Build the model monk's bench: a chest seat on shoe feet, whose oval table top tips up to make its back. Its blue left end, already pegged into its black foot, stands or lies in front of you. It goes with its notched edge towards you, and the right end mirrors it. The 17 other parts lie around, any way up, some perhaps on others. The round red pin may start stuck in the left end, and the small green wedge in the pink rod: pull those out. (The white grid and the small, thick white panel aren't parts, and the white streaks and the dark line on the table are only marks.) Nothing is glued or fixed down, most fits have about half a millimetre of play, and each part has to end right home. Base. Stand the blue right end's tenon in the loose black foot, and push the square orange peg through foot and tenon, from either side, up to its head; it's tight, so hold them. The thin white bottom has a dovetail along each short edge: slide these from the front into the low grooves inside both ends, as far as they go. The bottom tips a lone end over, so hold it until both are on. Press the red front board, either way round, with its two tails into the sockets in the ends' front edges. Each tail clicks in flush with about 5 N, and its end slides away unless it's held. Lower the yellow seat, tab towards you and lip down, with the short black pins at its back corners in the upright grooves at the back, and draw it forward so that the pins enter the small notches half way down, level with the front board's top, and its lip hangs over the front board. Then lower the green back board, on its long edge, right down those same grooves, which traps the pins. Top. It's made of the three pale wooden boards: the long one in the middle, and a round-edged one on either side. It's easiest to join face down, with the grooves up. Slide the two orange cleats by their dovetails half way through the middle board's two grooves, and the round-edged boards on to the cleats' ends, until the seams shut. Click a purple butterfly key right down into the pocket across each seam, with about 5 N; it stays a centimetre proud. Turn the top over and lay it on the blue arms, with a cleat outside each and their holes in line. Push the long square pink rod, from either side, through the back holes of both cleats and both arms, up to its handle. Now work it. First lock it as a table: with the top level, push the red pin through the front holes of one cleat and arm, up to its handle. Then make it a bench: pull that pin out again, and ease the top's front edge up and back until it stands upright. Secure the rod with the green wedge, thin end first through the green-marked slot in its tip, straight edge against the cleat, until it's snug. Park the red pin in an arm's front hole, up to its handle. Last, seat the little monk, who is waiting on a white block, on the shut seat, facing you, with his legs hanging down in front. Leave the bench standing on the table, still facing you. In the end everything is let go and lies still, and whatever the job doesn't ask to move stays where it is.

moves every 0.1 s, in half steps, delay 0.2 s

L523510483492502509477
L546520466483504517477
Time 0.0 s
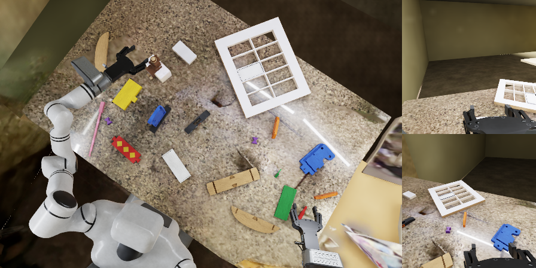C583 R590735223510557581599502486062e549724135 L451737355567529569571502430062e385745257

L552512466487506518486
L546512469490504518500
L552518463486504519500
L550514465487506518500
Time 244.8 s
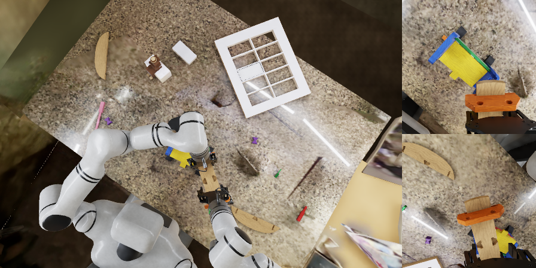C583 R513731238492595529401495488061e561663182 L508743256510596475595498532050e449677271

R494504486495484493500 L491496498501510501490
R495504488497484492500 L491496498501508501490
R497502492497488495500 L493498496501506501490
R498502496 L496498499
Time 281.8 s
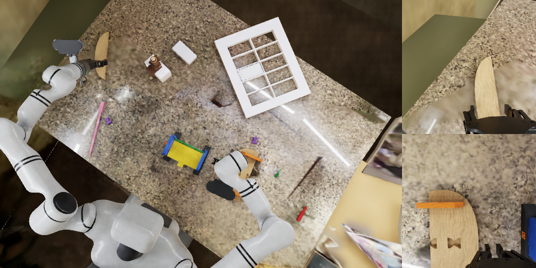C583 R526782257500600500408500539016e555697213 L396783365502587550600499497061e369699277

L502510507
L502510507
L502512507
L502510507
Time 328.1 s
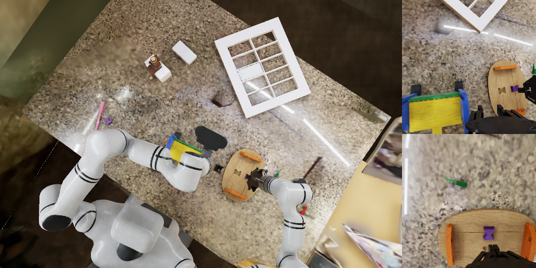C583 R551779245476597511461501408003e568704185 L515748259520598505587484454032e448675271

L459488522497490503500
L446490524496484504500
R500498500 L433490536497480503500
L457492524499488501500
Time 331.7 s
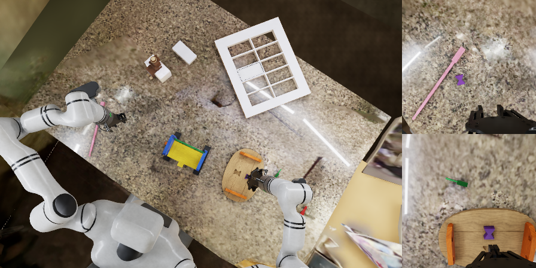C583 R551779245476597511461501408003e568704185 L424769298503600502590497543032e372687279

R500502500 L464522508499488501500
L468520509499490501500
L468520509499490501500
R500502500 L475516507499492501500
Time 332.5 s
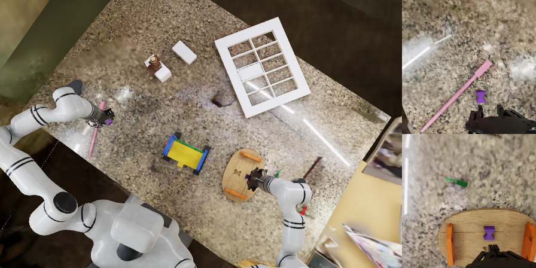C583 R551780245476597511461501408003e568704185 L411777302501600500583499555032e365689274

L486508504500496500500
L488508505500494500500
L490506505
L496504502
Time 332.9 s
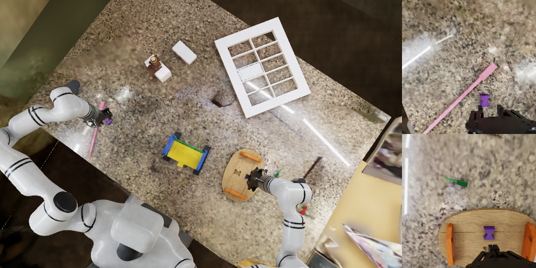C583 R551780245476597511461501408003e568704185 L409779302501600500582499558032e364690273

hold
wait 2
L500506500
L500512500
L501514499
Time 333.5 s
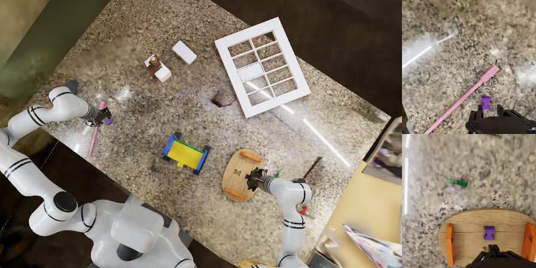C583 R551780245476597511461501408003e568704185 L408779303501600501581499559032e364690273

L500514497
L501514499
L501514499
L501514499
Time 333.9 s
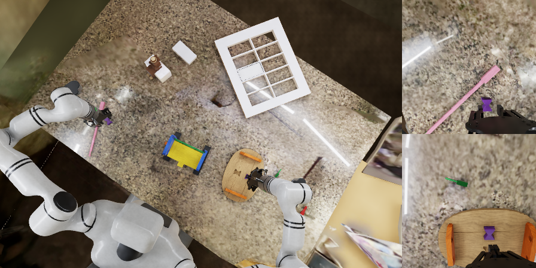C583 R551780245476597511461501408003e568704185 L408782303500600501581499559032e364691273

L499516499
L499514499
L501514499
L501514499
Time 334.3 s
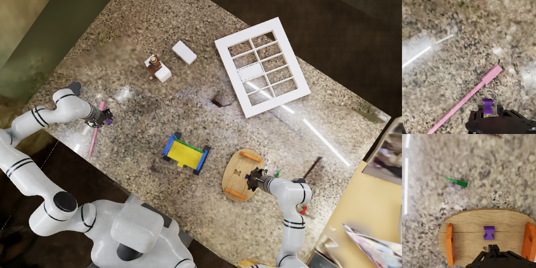C583 R551780245476597511461501408003e568704185 L408785302500600501581499559032e364693273

L501512499
L500512500
L500514500
L501514499
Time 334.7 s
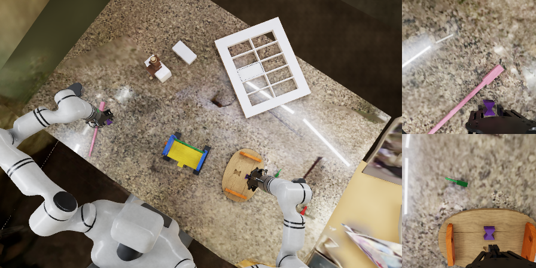C583 R551780245476597511461501408003e568704185 L408787302501600501581499558032e364694273

L501514499
L500514500
L499512499
L501508499
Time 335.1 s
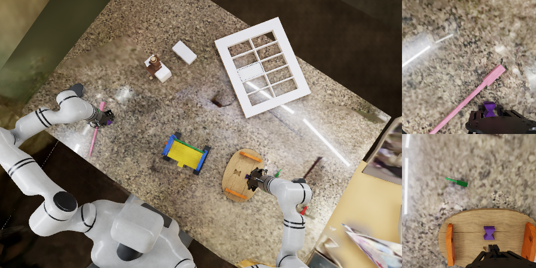C583 R551780245476597511461501408003e568704185 L408789303501600501581499559032e364696273

hold
hold
hold
hold
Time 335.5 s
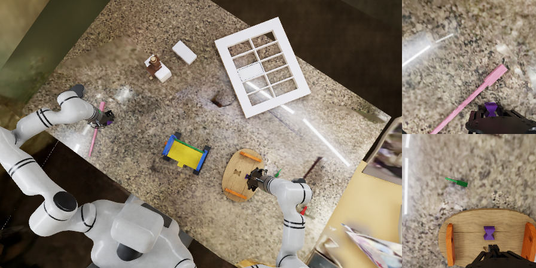C583 R551780245476597511461501408003e568704185 L408791302501600500581499559032e364697273

L500500500500500500468
L500500500500502500468
L500500500500502500480
L500500500500500500482
L500500500500500500482
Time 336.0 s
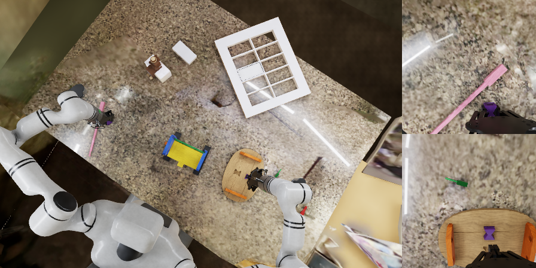C583 R551780245476597511461501408003e568704185 L408791302501600500581499558019e364697273

L500500500500500500482
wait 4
R480486504496508510536 L500474500
R462470509493516520536 L500450500
R453462514493516526524 L510436501495498490490
R453462514493516526506 L521434495490496481490
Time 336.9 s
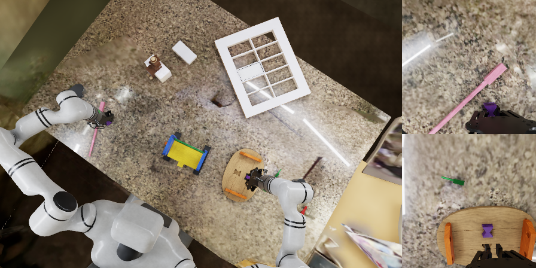C583 R549778246472596510457497410024e568704186 L408788302501600500581499558019e364695273

R451462513491518525500 L529438488486492474490
R453460514491516525500 L536444481483494471490
R471476509497508516500 L521468489491494484490
R471476509495510514500 L526474489491494484490
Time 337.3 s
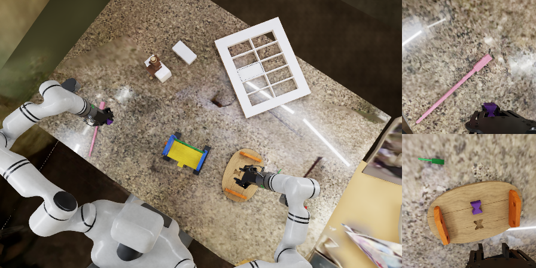C583 R540771248456590509448483416038e567703190 L415775300517598492580491560019e362690271

R462468509493516520500 L544462481486496474490
R472476510497508516500 L532474485490496481490
R474478509495508514500 L533478484490496481490
R464468511493514520500 L551468479487496472490
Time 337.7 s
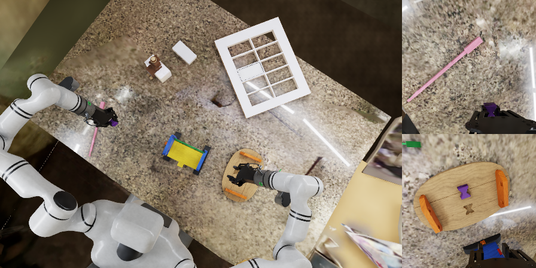C583 R533765250447584510444473422038e566704192 L422768297531594486576484563019e360691270

R471474509495508517500 L537476485489498479490e499526499
R474476509494508516500 L534478482488498481490e500530500
R464468513493514520500 L550470477484496473490
R472476510497508516500 L537478482489498479490
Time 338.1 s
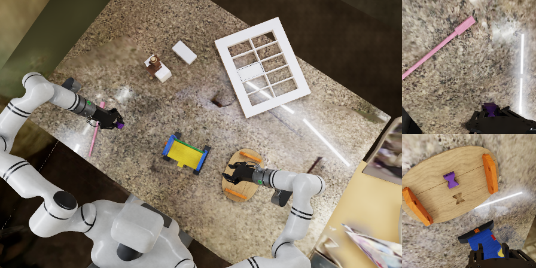C583 R528761252438578511441463428038e565704194 L430763294545587480572478566019e360694269

R474478509495508517500 L537478482489498479490
R465468512491512522500 L554468479486496474490
R475474510495508514500 L539478484490498481490
R475474510495508514500 L540478485489498479490
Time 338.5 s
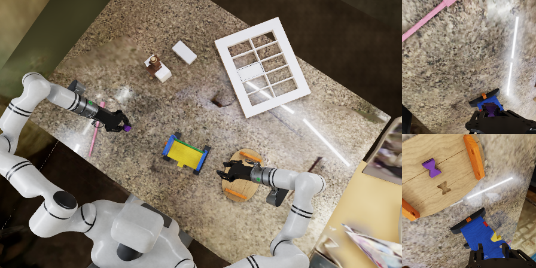C583 R522755254429569513441452435038e565705195 L439757291559576474566472570019e360699269

R467468513491514522500 L553468483484496473490
R475476510495508517500 L539476486489498479490
R477478511495508517500 L539476486490498478490e507540495
R470468516491512522500 L554466481486496471490
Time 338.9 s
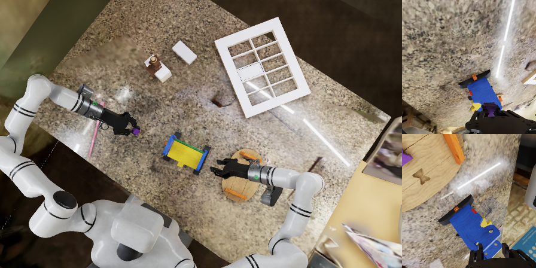C583 R516750257422561516443442442038e564707196 L448752287571563469560469573019e361705269

R478476513495508514500 L539478481488498481490
R478476513497508516500 L539476484489498479490
R470466516493514523500e493528499 L553466483486498471490
R477478511494508516500 L537476485489498479490
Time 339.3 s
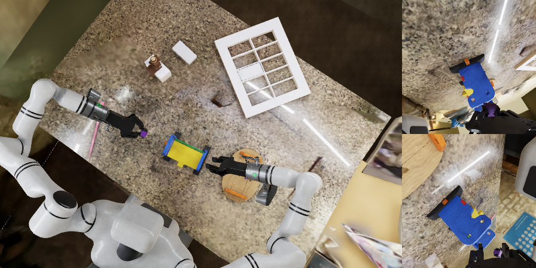C583 R512745259417552519447433448038e563709196 L456747285580549466554466577019e362712268

R478480510494506516500 L539476486489498479490
R471468517491512522500 L551466482486496471490
R478476513495508517500 L539474486489498479490e521546489
R479478511495508517500 L537474485489498479490e523548489
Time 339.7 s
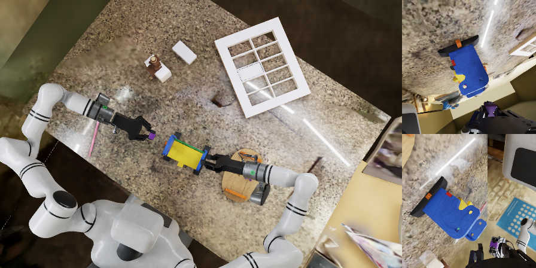C583 R507739262412542523453424456038e562713196 L465741282587532464547464581019e365719267

R474468517491512522500 L551466482486498471490
R481476512495506514500 L537474485489500479490
R482480511495506514500 L533478487489498482490
R480474514494508519500 L538472488489498479490
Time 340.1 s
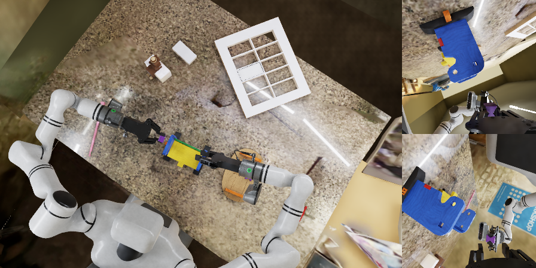C583 R502734265409531527460416463038e561717194 L474736279592515463540464584019e370729264

R481474512495506517500 L536474484487498478490
R489486506498504509500 L521484492494498486490
R490488505499504507500 L518486492495500490490
R491486508496504510500 L519484493494500489490
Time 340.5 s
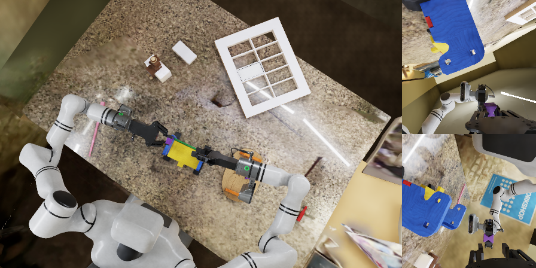C583 R499730268408523531468411468038e560720194 L480732276593501464534465587019e374735262

R491486508496504510500 L518484492495500488490
R492488506499504507500 L515488495495500490490
R495490503497502506500 L512490495495498493490
R495490503497502506500 L512490495495498493490
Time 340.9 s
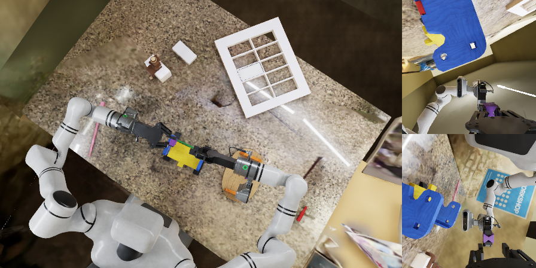C583 R497728269407518533472408471038e560722193 L484729275593493464531466589019e377738260

R493490505497502506500 L511490494497500492490e516518491
R493490505497502506500 L511490497497500492490
R495492503 L508492497
R497494500 L504494498
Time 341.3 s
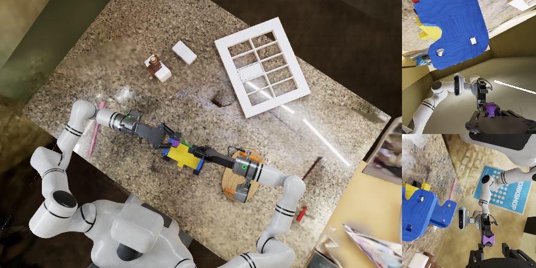C583 R496727270407515534475407474038e559723193 L486728274593487466529467590019e379741259

R499496499
hold
hold
R494498500
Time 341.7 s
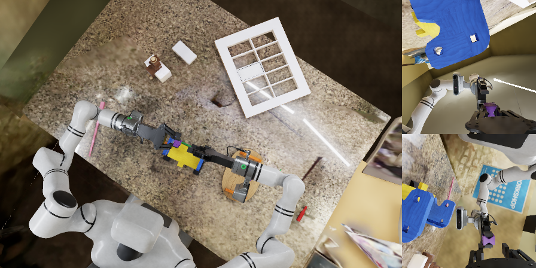C583 R495726270407515535475407474038e559723193 L487727274593486466528467590019e380742258

R489498503
R489500503
R489502503
R488502505
R489502503
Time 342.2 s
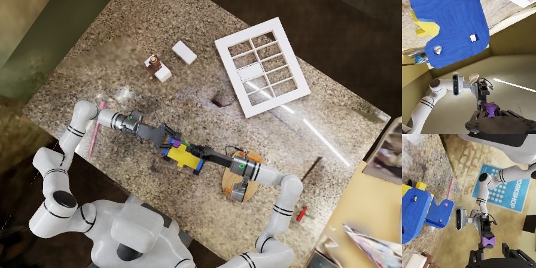C583 R494726271407514535476407474038e559724193 L487727274593486466528467590019e380742258

R487502502
R486502504
R487502502
R487500502
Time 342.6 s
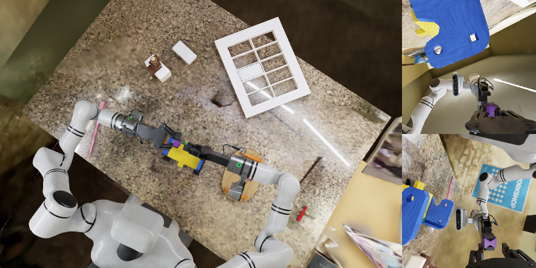C583 R492727272407514535476407474038e558724193 L487727274593486466528467590019e380742258

R486500504
R489502503
R487502502
R486502504
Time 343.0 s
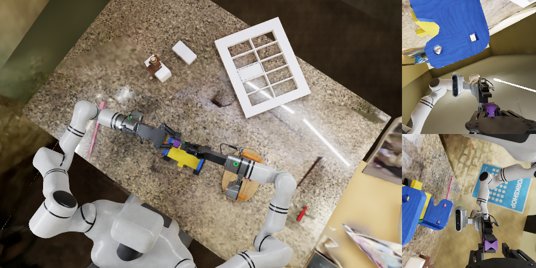C583 R490727273407514535476407474038e558725194 L487727274593486466528467590019e380742258

R486502504
R486502504
R486500504
R489500503
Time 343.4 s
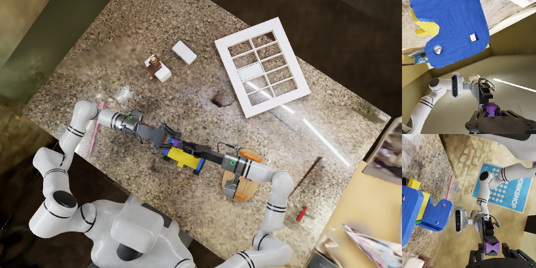C583 R487727274407514535476407474038e557726194 L487727274593486466528467590019e380742258

R493500502
R496500499
hold
hold
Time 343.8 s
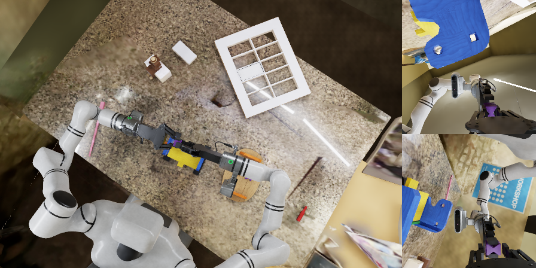C583 R486727274407514535476407474038e556726195 L487727274593486466528467590019e380742258

hold
hold
R500502500500500500461
R500500500500500500461
R500500500500500500475
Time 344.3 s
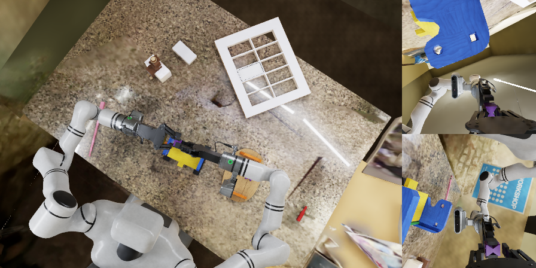C583 R486727274407514535476407474032e556726195 L487727274593486466528467590019e380742258

R500500500500500500475
R500500500500500500475
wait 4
L500500500500500500514
L500500500500500500513
L500500500500500500510
hold
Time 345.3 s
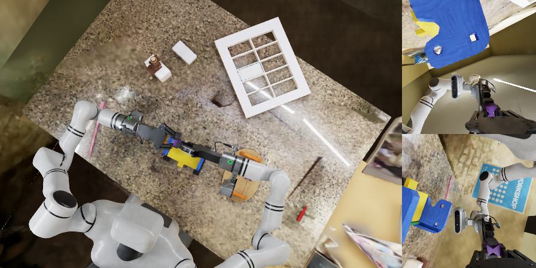C583 R486727274407514535476407474025e556726195 L487727274593486466528467590024e380742258

hold
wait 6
R524498492 L479504505
R547496483499500499490 L458508514
R563506481489504485490 L468508515
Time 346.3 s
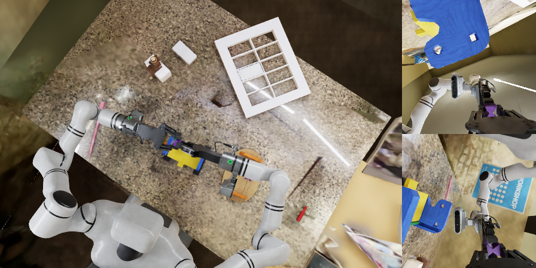C583 R486727274407514534476407474025e557725194 L487727274593486465529467590030e380742258

R564516479484508473490 L486506506
R561526477484508467490 L494502500
R560532475482508466490 L495502503
R557538476480508466490 L495502503
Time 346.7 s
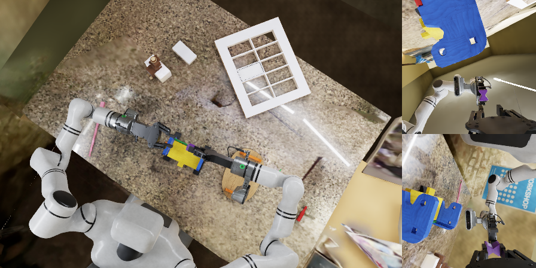C583 R497729270411528536464408483025e562719191 L482727276593486465529467590030e378741258

R554540479481506467490 L496502502
R551542479483506468490e511464494 L496502502
R551542479483506468490 L495502503
R550544477481506467490 L495502503
